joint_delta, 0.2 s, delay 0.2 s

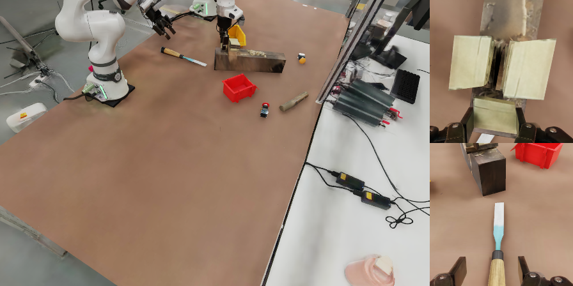R joints 132 7 -32 -143 -57 127 139, 65 -79 134, 71 8 -70, 11 -99 1, 62. L joints -26 36 -37 -100 28 125 -111, 370 -19 141, 3 3 -100, 60 -80 0, 49. Camera 848 -1162 870, -23 56 -80, 89 45 6

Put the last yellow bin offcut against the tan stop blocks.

R500500500500500500500501 L499506504498503506496460
